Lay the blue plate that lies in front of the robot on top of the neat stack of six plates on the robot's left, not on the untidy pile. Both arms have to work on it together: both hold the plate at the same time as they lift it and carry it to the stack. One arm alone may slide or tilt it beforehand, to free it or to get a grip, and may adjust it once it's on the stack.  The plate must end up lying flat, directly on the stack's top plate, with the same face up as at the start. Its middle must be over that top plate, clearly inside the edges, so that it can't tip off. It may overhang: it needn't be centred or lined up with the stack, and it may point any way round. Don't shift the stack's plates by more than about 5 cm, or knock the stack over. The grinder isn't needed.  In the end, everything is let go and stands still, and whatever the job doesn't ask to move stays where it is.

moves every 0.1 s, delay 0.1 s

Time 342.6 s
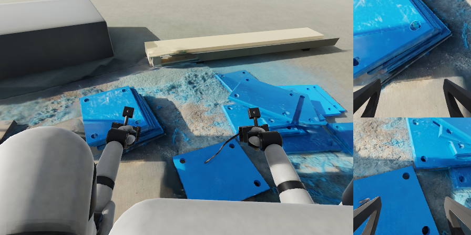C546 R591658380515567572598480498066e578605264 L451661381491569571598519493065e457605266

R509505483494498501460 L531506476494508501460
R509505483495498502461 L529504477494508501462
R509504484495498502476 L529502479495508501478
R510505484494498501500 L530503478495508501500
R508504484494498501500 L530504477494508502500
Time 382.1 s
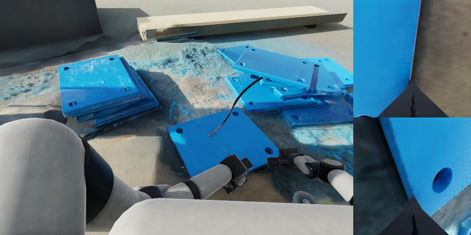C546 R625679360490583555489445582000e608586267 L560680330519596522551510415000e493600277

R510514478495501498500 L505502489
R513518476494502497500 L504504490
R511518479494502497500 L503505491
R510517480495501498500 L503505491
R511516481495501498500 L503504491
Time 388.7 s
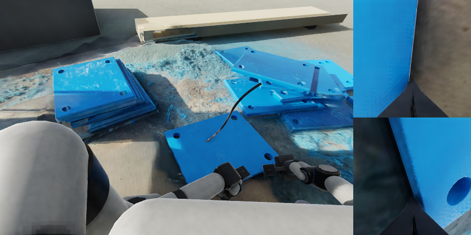C546 R616686347495589545490455589000e603588258 L550683320521596517547506412000e478604273

R491493513503499501500 L491498515503498501500
R491492513503499501500 L491497515503498501500
R491492514503499501500 L491497516503498501500
R490492514504499501500 L490498516503498502500
R491492515504499501500 L490498517503498502500
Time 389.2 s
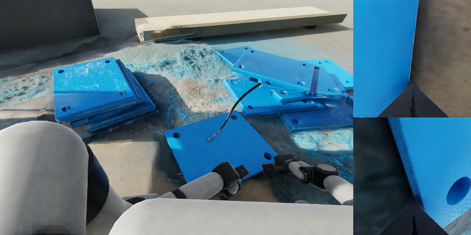C546 R616686347496589545490455589000e603588258 L549683320522596517547505412000e477604273

R489492516504499501500 L490498518503498502500
R489493516504499502500 L490498518504498502500
R489492516504499502500 L489498518504498502500
R489492515503499502500 L489498518504498502500
R489493516503499501500 L488499518503498502500
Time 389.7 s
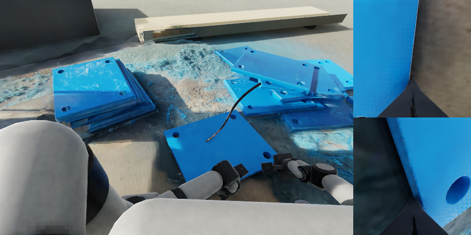C546 R615685348496589545491455589000e602588258 L549683321522596517548505412000e477604273

R488493516504499501500 L487499519503498502500
R488493516504499502500 L487499519504498502500
R488493515504499502500 L488499519504498502500
R488494515504499502500 L487500519504498502500
R487494516504499502500 L487499520504498502500
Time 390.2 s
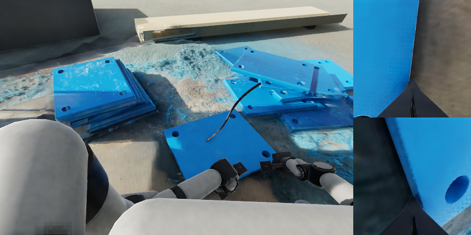C546 R615685350497589546492454588000e601589259 L548682323522596517548505413000e477604274

R487493516504499502500 L486499520504498502500
R487493516503499502500 L486500520504498503500
R500500500500500500500 L500500500500500500500 B500500500
R500500500500500500500 L500500500
hold
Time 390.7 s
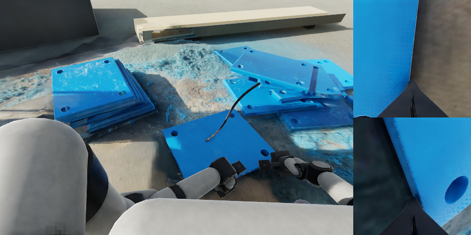C546 R613685351496588547492453588000e601589260 L548682324522596517548504413000e476604275

R498501501
hold
B504503500
B508506501
B512509501
L498501502 B515511501
R498500502 L497501504 B516511501
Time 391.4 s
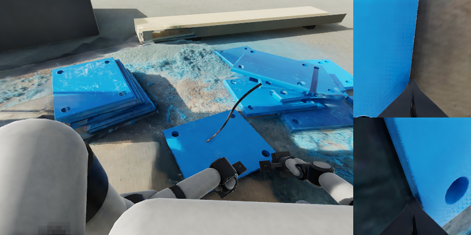C546 R615684352496589546491454588000e603587261 L550680323523596516549503413000e478602274

R497499503 L495501506 B517512503
R496499505 L494501508503499502500 B517512504
R493498507e498502502 L492501510503499503500 B517512504
R490497509503499502500 L490501513504499503500 B517512503
R484494517504499503500e495504505 L488501516504498504500 B517512503
